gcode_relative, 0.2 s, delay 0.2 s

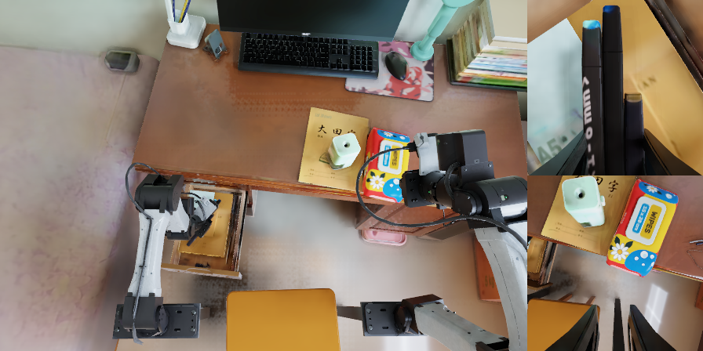R 275 -266 247, 42 7 -91, 14 -99 -1, 26. L 342 268 -351, 37 -21 -91, -61 -79 -7, 41. Camera 42 46 921, 35 -1 -94, -1 -100 0

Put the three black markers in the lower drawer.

T1 G91 G1 X0.0 Y0.0 Z0.0 A0.0 B0.0 C0.0 S25.0
T2 G91 G1 X-2.5 Y0.3 Z-1.3 A0.0 B0.0 C0.0 S0.0
